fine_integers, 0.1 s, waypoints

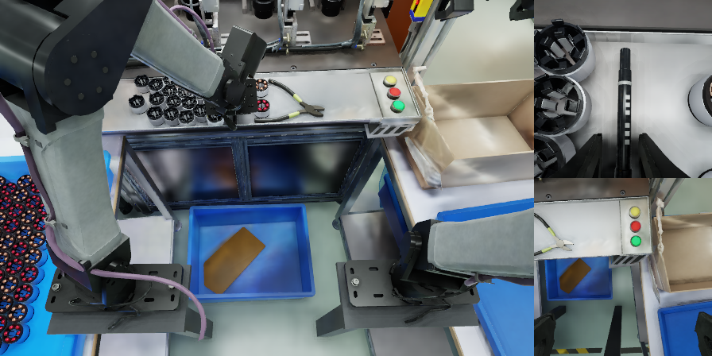R 272 -273 311, 46 1 -89, 0 -100 -1, 90. L 401 64 16, 62 5 -78, 7 -100 -1, 23. Camera -96 1 557, 48 -2 -88, -2 -100 1
27233,-27252,31059,-30458,51,-7376,8960,40058,6408,1563,-29368,-1001,-10290,2280

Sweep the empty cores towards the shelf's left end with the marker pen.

27229,-27243,31060,-30456,42,-7375,8960,40211,6265,1622,-29386,-683,-10412,2208
